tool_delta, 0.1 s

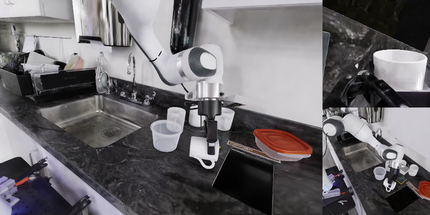R 181 312 446, 6 91 -42, -20 -40 -89, 70. Camera 497, 3 36 93, 100 -7 0

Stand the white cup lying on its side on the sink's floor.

R502514469499499500460
